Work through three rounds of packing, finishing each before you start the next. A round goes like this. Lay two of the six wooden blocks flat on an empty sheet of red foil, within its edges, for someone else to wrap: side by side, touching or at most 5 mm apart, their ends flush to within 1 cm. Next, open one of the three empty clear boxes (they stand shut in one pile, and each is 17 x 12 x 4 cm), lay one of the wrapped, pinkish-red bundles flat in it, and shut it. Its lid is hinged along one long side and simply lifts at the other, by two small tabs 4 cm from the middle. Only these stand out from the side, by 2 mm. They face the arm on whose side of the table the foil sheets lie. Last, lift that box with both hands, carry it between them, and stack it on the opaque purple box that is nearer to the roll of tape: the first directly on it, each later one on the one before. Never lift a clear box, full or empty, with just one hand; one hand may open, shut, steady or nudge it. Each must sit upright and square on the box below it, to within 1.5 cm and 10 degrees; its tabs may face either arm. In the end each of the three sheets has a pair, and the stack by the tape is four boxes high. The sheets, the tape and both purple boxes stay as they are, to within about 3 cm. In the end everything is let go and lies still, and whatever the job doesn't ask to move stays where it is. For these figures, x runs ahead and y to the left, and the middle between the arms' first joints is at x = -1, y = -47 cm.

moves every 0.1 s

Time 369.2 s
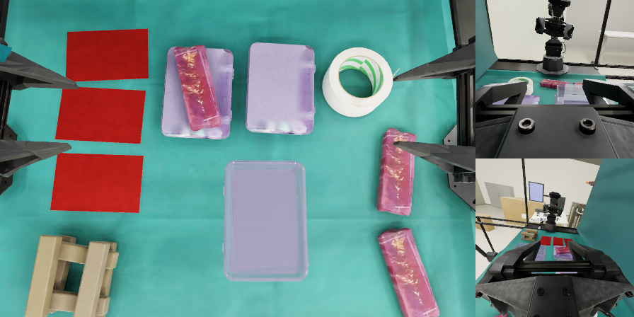C578 R544601284400500504504484599066 L458604284600507500499505600065

R501503504506501495500 L497505494503503505500
R502506508511502491500 L494509488507506511500
R504504512515503488500 L491511483510508515500
R504500513517503488500 L491508482511510515500
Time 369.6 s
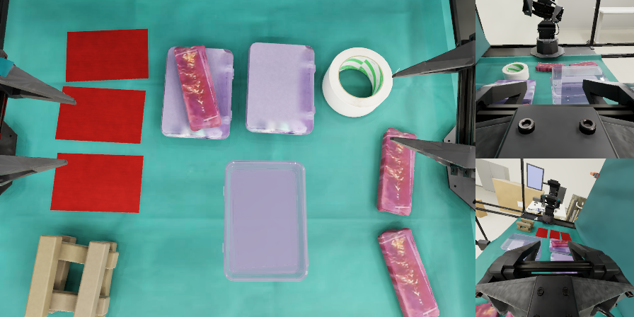C578 R545606287401513507503472596066 L455610280597522494506498600065

R503499512517502487500 L491507481512511514500
R503500512517502487500 L491507482512511514500
R503498513517501487500 L491507482511511513500
R503498513517500487500 L492506482511512513500
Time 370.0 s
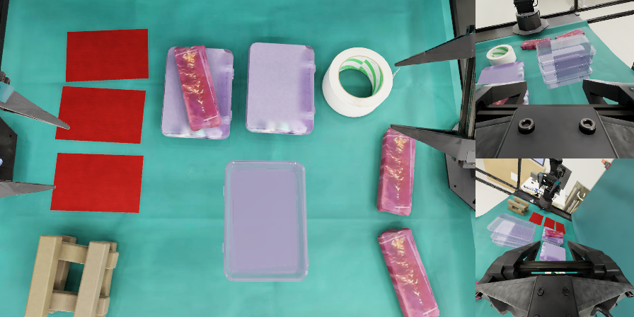C578 R547609292405529513497453588066 L451615274590540486521486597065

R504499513516499486500 L492505482512513512495
R503501513515499485500 L492507482511513513495
R503501513513499485500 L492507482511513513500
R503501513513498485500 L493507482511513513500
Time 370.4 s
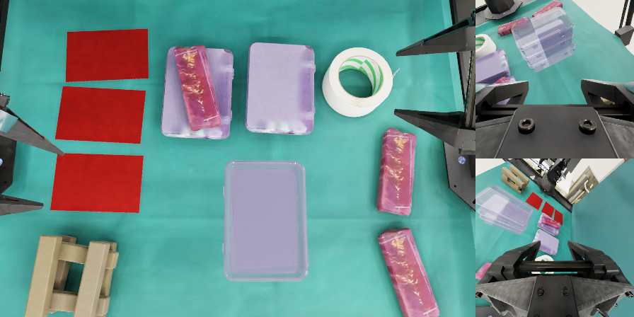C578 R549611296412545518485439577066 L447619268579557480539477589061

R503501514513497484500 L493507482511514512500
R503501514512497484500 L493506483512515511500
R503502513511496484500 L493506483511515511500
R502501513511495484500 L493506482510514511500
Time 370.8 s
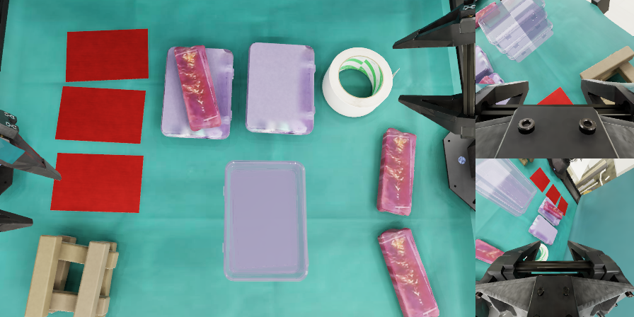C578 R551614301423560522467433566066 L444624263565572476558472577061

R503501514510494483500 L493506482510514511500
R503502514510493482500 L492506482511515510500
R504503514508493482500 L493505483511516510495
R503502514508492483500 L493506483511516510495
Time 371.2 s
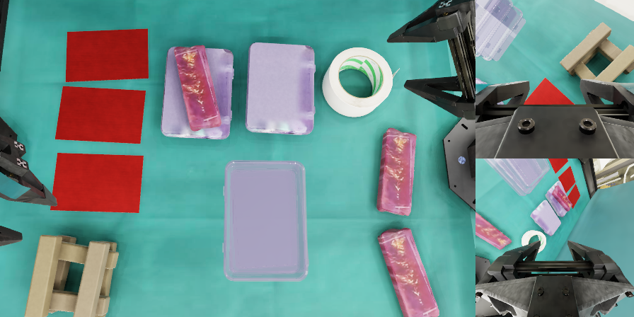C578 R553618306437574523445436554066 L440628257550583476575472560058

R504502514506491483500 L494506483510516510500
R504503514505491483500 L493505483509516509500
R503502514504490483500 L493506483509516510500
R503503513504490483500 L493505482510516509500
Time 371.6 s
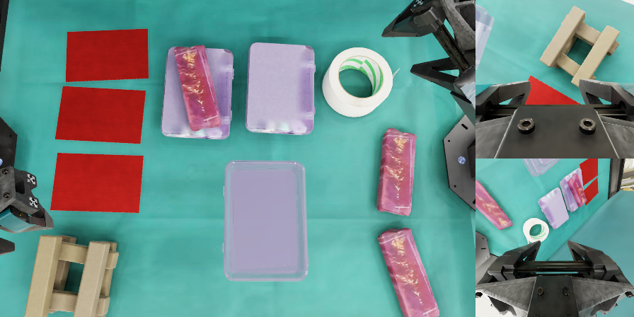C578 R555621311452585522426448542066 L437632252534592480589476540056

R504503513503489483500 L493505483510516509500
R504502514502488483500 L493505482509517509500
R505502515501488483500 L493506483509517509500
R505502515499488484500 L493507483510516510500
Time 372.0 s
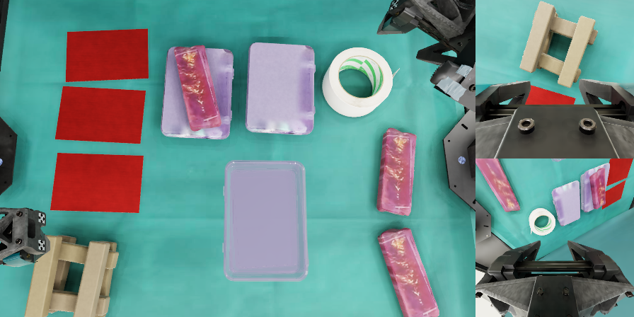C578 R557624316470594517410466529066 L434636247518598487597484518056

R504502515498487485500 L493506483510516510495
R504502514497486485500 L493506482509517509495
R504501513496487487500 L493512485508515508500
R503501511496489489500 L495515486506512506500
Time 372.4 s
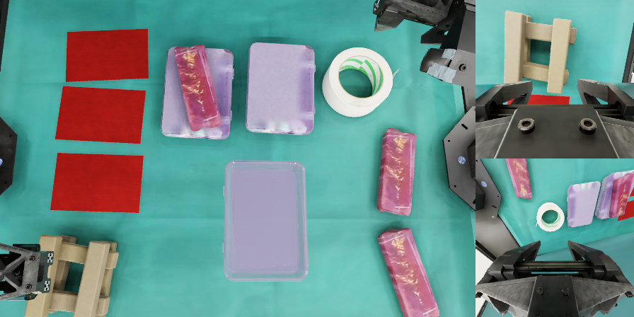C578 R559627321487599509402486514066 L431641242505600497600495498052

R502499508496491491500 L496515489505510505500
R501497505498494495500 L499507492502506503500
R501496504498495497500 L501506494500503501500
R500496504498495498500 L502505495
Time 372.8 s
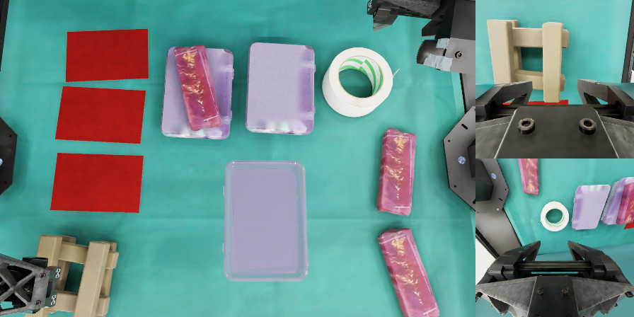C578 R560628323494600504400494507066 L430646241500600501600500492052

R500496504498495498500 L502506496
R500496503499496498500 L499507498
R500495503499497498500 L499507500
R500495503499496498500 L498507500
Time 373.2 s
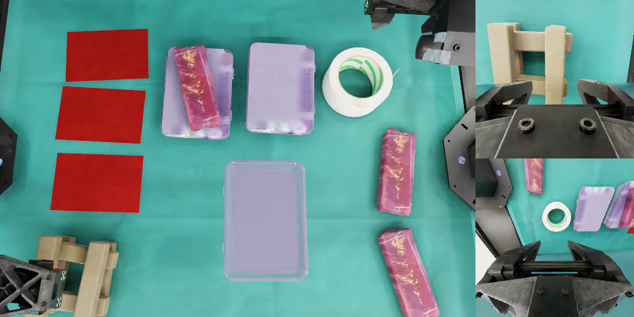C578 R560629324498600501400498503066 L430648240501600500600499491052

R501496503499496498500 L498507500500501500500
R501495502499497499500 L499505499
R500494501 L499503500
R499493501 L498501500
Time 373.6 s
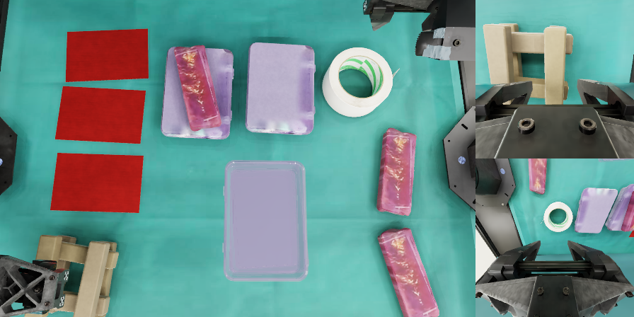C578 R561629324500600500400500500066 L430651240501600501600499491052

R499493501
R499494500 L499498500
R500495501 L499498500
R500497500 L499498500
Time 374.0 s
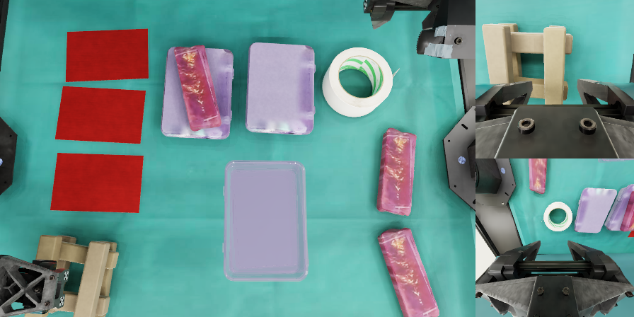C578 R561628325500600500400500500066 L430651240501600501600499491052

R500497500 L499498500
R500498500
hold
hold
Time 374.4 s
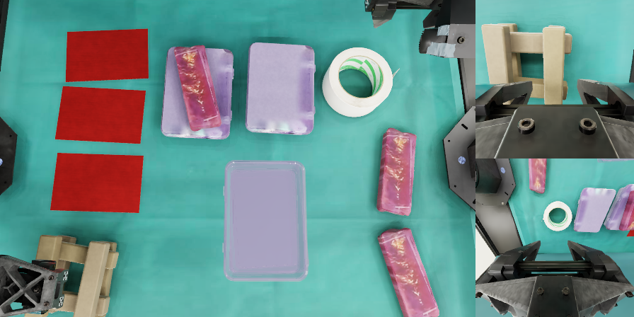C578 R561628325499600500400500499066 L430651240501600501600499490052

hold
hold
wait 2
L501506500
L501511500
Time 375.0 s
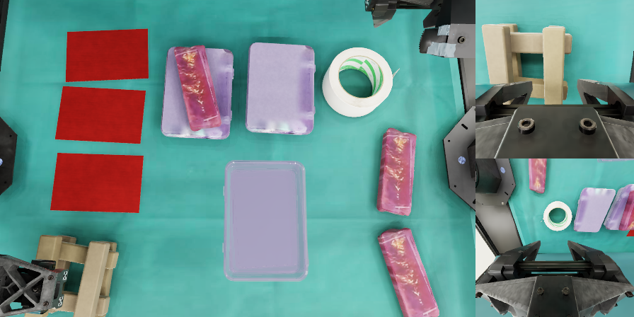C578 R561628325499600500400499499066 L430651240501600500600499490052

L501516500
L501518500
L500518500
L500518501
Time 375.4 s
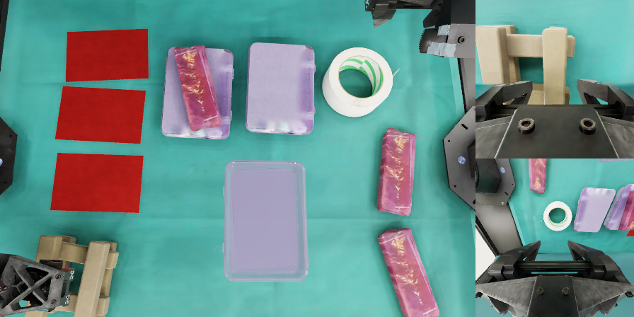C578 R561628325499600500400499499066 L430656240502600500600498490052

L500513500501500501462
L500507500501500501462
L500504500500500501476
L500503501500500501490
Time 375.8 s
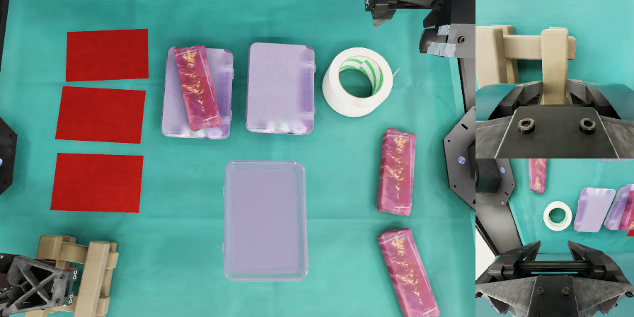C578 R561628325499600500400499499066 L430658240501600500599499490025

L499504501501500501490
L499503501501500501490
L500488503
L501472506
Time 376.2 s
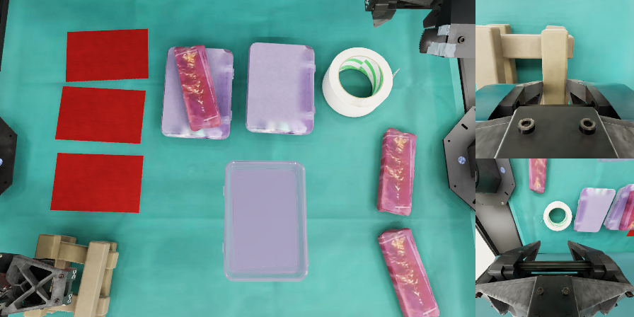C578 R561628325499600500400499499066 L429657240500600502599500489025

L503464517500494500490
L508463528498488498490
L511475537498481498490
L510488540499479498490
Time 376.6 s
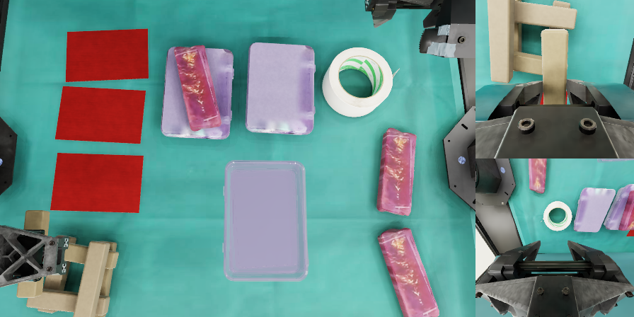C578 R561628325499600500400499499066 L431647250500600501600500503025

L506497530500484499490
L504499529500484500490
L504500533500481500490
L505501540500476500490
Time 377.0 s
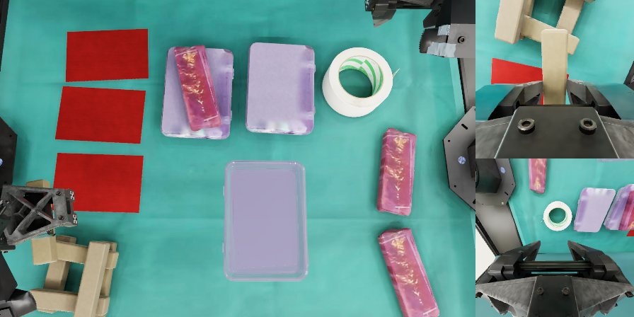C578 R561628325499600500400499499066 L433647261500600501597500523025

L505501540500475499490
L505501539500475500490
L505501538500476500490
L505501538500476499490
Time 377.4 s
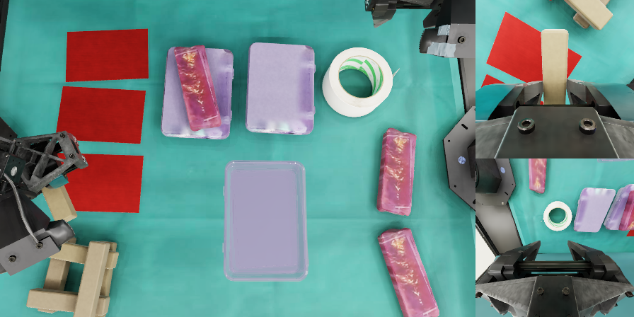C578 R561628325499600500400499499066 L435648274500600501587500549025

L505501537500475499490
L505500537500475499490
L505501538500475500490
L505502539500476500490
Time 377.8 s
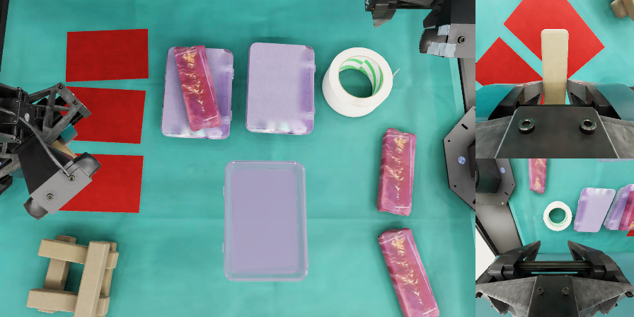C578 R561628325499600500400499499066 L436648286500600501570500572025

L506502539500476500490
L507501540500475500490
L509499542501476499490
L510499543501476499490
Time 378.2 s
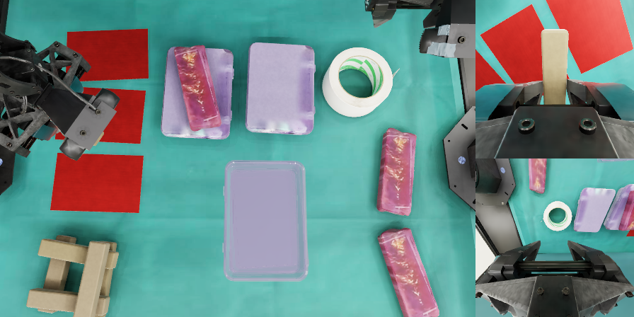C578 R561628325499600500400499499066 L437650299498600500547500588025

L510499545501477499490
L508498533501484499490
L508498533501485498490
L509498537501483498490
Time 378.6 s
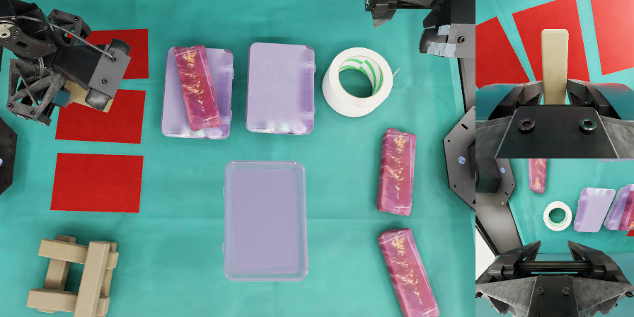C578 R561628325499600500400499499066 L439650310498600500529500596025

L507498536501483498490
L507498538501484499490
L509499541501484499490
L508498543501484499490
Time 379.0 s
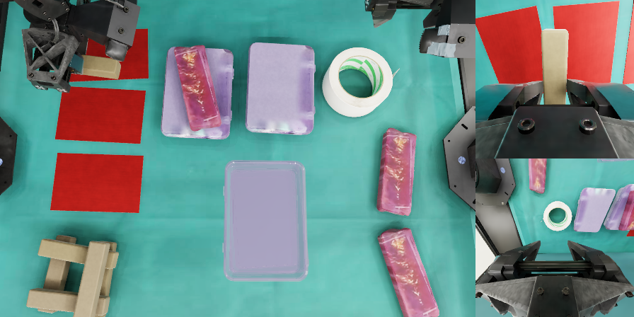C578 R561628325499600500400499499066 L441651323498600500511500599025

L507507540501486499490
L507515539501487498490
L506516532501490499490
L505520523502493499490
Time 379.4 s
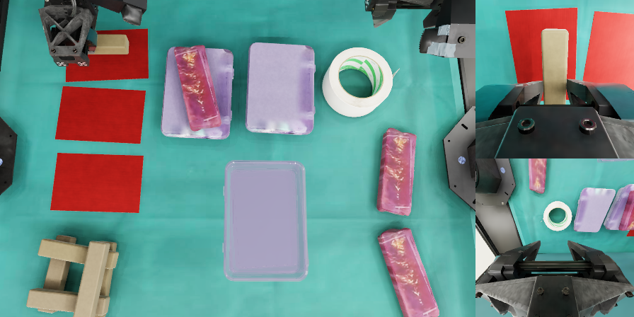C578 R561628325499600500400499499066 L443657333498600499498501600025

L504521514502496499490
L503520511502498498490
L500518508
L498514505
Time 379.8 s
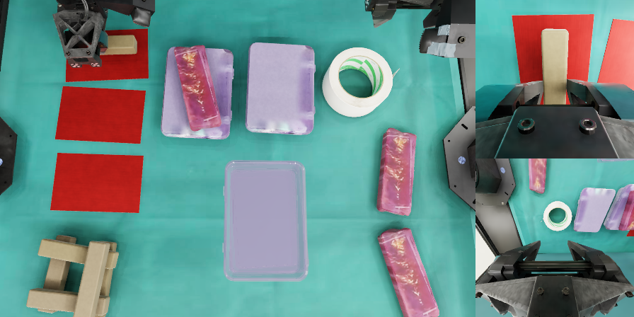C578 R561628325499600500400499499066 L444664336499600501496499600025

L499511504
L498509503
L498509503
L498508503
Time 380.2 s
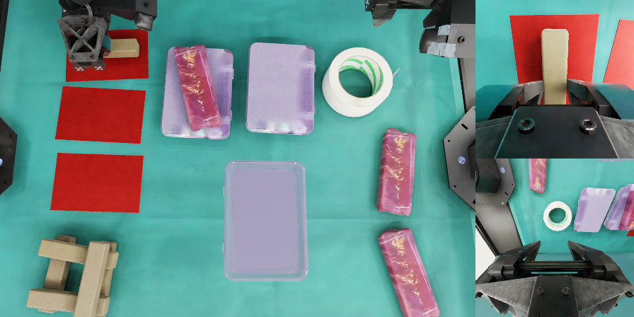C578 R561628325499600500400499499066 L444667336499600501496499600025

L498508503
L498507503
L498506503
L498504503
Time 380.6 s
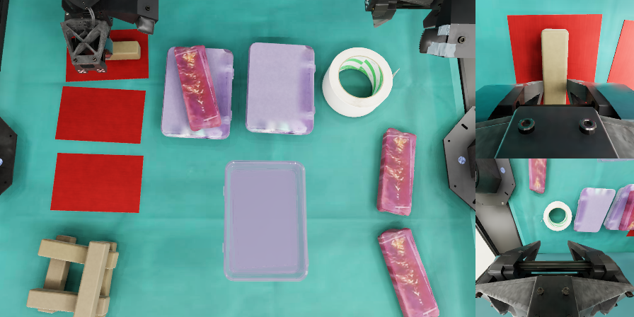C578 R561628325499600500400499499066 L444669336499600501496499600025

L498502503
L498502503
L498503502
L498503503
L498502503
L498502503
L498502503
L498502503
L498502503
L497503502
L497502503
L498502502
L498502503
L497503502
L498502503
L498502502500499500514
L497503503500499501512
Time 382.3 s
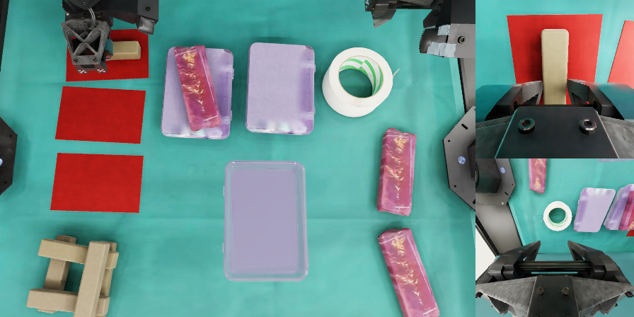C578 R561628325499600500400499499066 L444670336499600501496499600032

L497502503500499501508
L498499503
hold
hold
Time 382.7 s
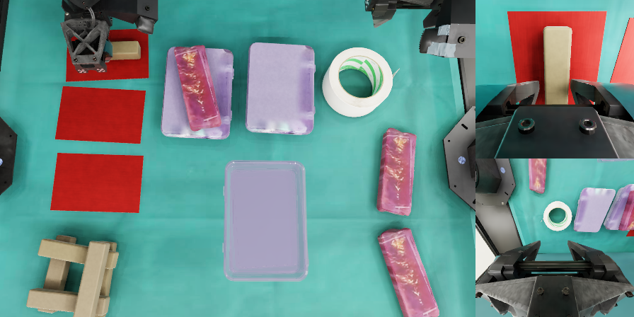C578 R561628325499600500400499499066 L444670337499600500495500600036

L500483500
L501467500
L504453492501504498508
L506448482501508498508
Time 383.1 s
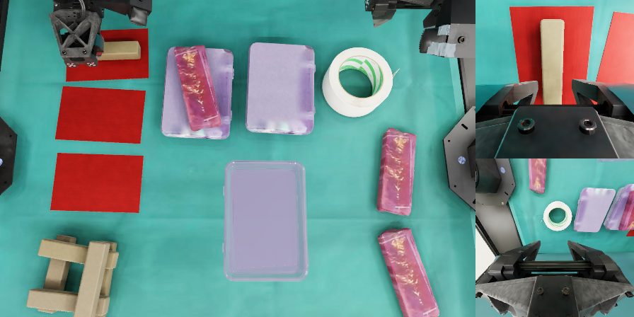C578 R561628325499600500400499499066 L442661335497600499496501600041

L508461470501514498506
L508476461501519498500
L507487465501517498500
L504492463500517499500
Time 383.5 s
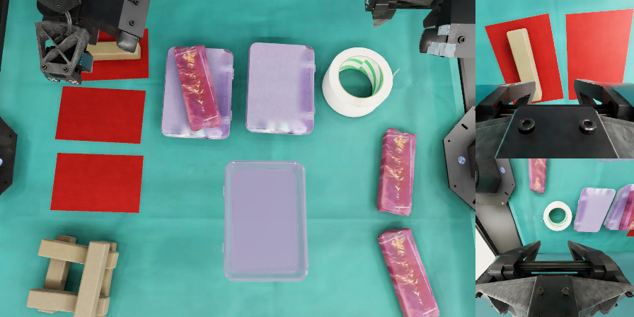C578 R561628325499600500400499499066 L444653324499600501515500599044

L503493460500519500500
L503494466500516500500
L503495465500518500500
L503494463500519500500
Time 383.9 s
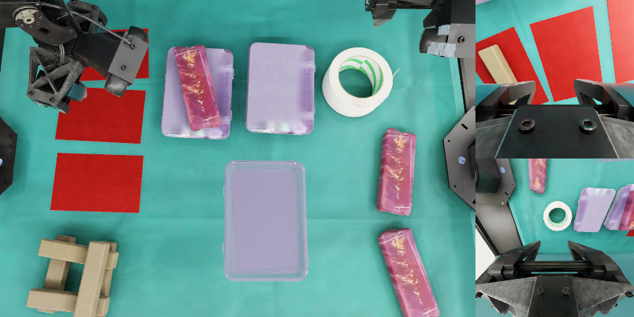C578 R561628325499600500400499499066 L444651312499600501534499594044

L503495470500516500500
L502495468500517500500
L501494464500520500500
L502493457500524500500
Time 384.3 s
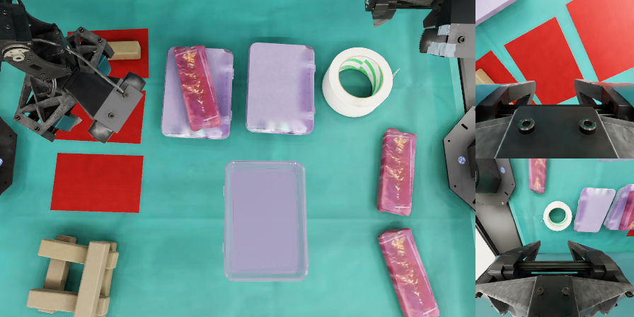C578 R561628325499600500400499499066 L445649301500600501553499585044

L503493456500525500500
L502494457500525500500
L502494458500524500500
L501494457500524500500
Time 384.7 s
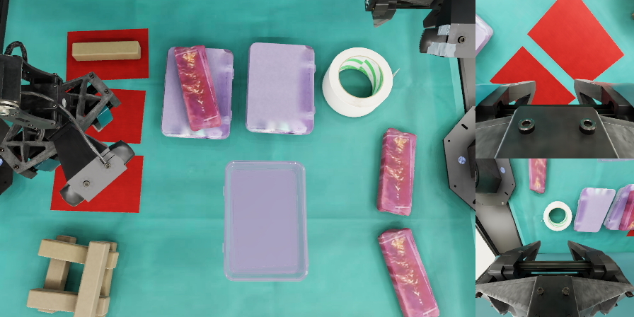C578 R561628325499600500400499499066 L445648287500600501575499566044

L503493457499524500500
L504492456499525500500
L505491456500525499500
L506491455500525499500
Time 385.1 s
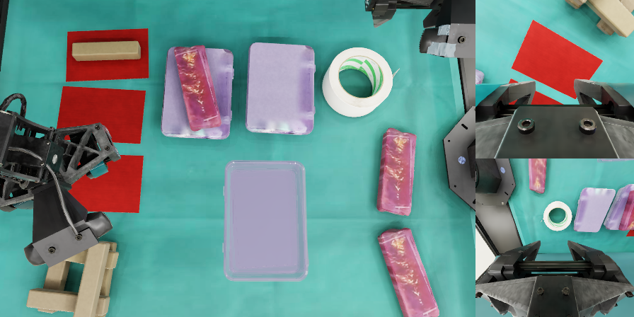C578 R561628325499600500400499499066 L445646273500600501591500542044

L506491455499524499500
L505493468500516499500
L505494467500515500500
L505493463500518500500
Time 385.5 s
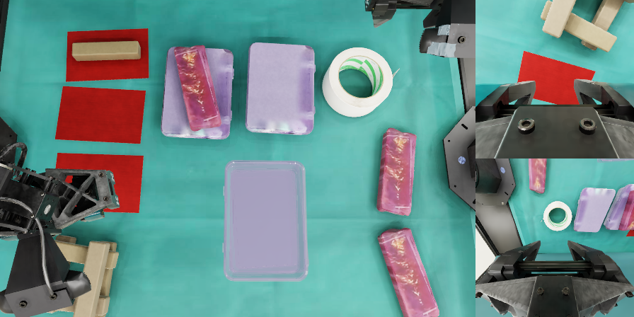C578 R561628325499600500400499499066 L446644262500600501598500522044

L504494467499516500500
L504494464499516499505
L504493461499517500505
L503493462499516500500
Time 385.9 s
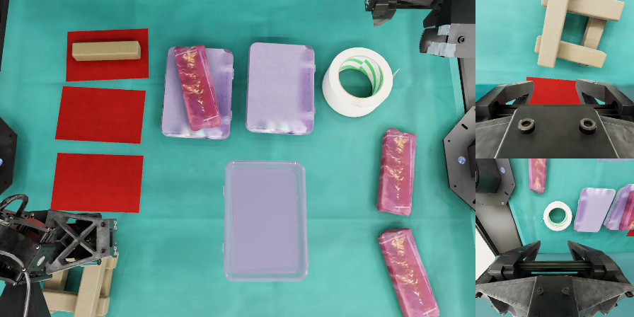C578 R561628325499600500400499499066 L447642250500600501600500503049

L502498464499515500500
L503503467499513500500
L503505469499512499500
L503503474499509499500
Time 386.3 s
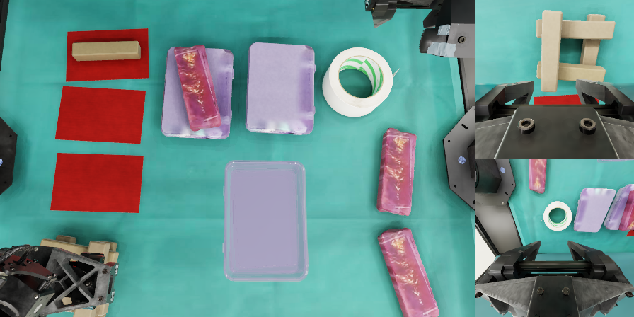C578 R561628325499600500400499499066 L447644241500600501599500489049

L502506483499506499500
L502508489499503499500
L502509493
L499510494
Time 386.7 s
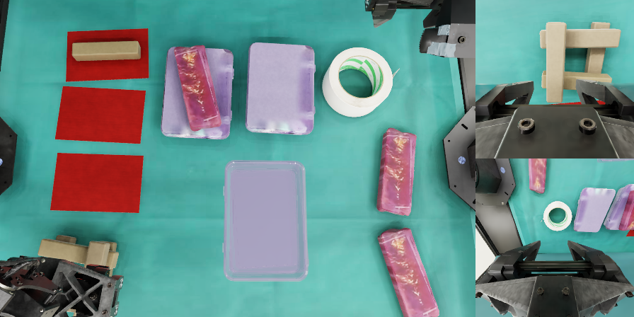C578 R561628325499600500400499499066 L449646239502600500599499487049

L498510496
L497510496
L497509495500502501500
L497509496
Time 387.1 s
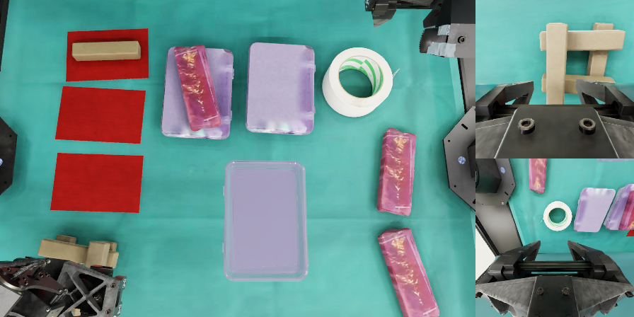C578 R561628325499600500400499499066 L449649238501600500599499486049

L497506496
L497503496
L497502496
L498501496
L497501497
L497502496
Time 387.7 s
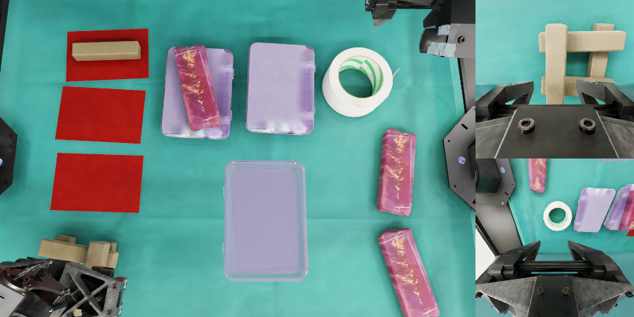C578 R561628325499600500400499499066 L449650238501600500599499486049

L498501498
L498501498
hold
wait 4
L500505500
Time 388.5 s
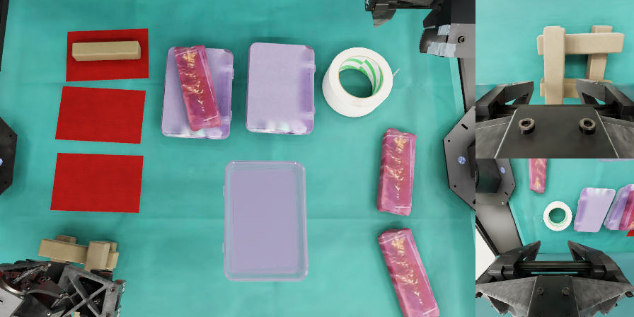C578 R561628325499600500400499499066 L448651237501600500599499485049

L500511501
L500514500
L500515500
L500515500
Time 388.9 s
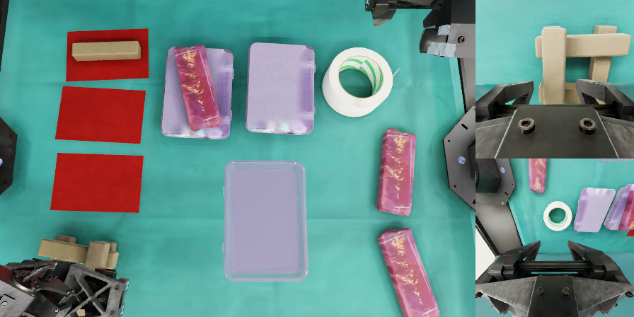C578 R561628325499600500400499499066 L448655237501600500599499485049

L500515500
L500510500500501500465
L500504500500501500465
L500501500500501500478
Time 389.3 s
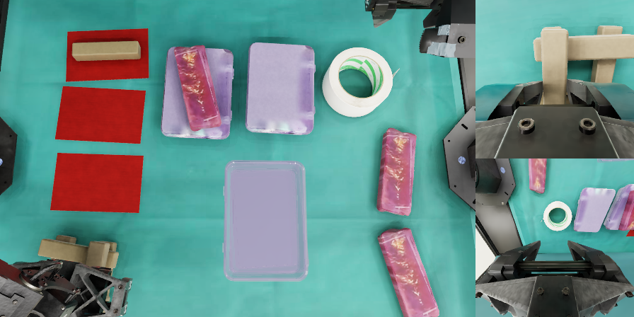C578 R561628325499600500400499499066 L448658237501600500599499484026

L500499501500500500490
L499500500500500500490
L500500500500500500490
L500485503
L500469506
L500461518500494499490
